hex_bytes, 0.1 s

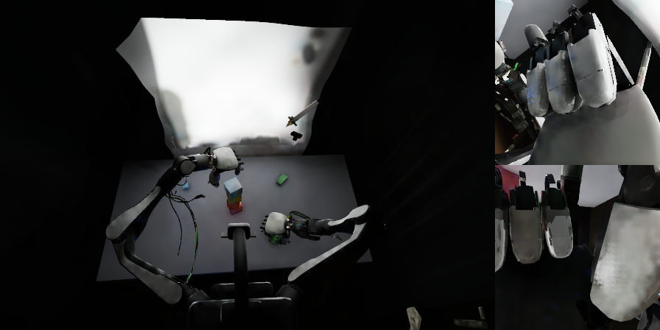R 125 1252 386, -26 82 -51, 87 -3 -49, 41, tips 39 107 70, 43 40 76, 26 76 4, 40 74 -8, 53 73 -26. L -84 1010 565, 32 84 -45, 83 -1 56, 79, tips 32 -127 73, 33 -23 77, 20 -73 12, 33 -72 -2, 47 -71 -15. Camera 1283, 0 85 53, 100 0 0

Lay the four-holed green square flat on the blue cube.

7B97E57A07E07E87DEFFF8008008008008008008008008008008008008008008008927B97DC7EF7F07DB2DE800800800800800800800800800800800800800800800
